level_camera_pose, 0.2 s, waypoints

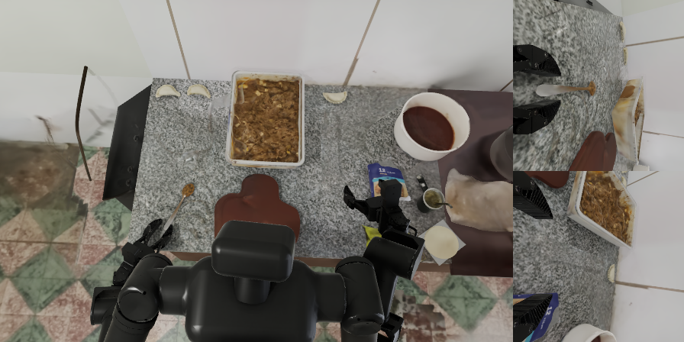R 350 1151 398, -18 59 79, 98 3 20, 105. L -322 1335 298, 43 34 84, 89 0 -46, 37. Camera 1356, 1 93 36, 100 -1 0
R587788349482559579598503520105 L420834324543534584589500454037

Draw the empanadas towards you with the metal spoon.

L420835325543534583589500454036
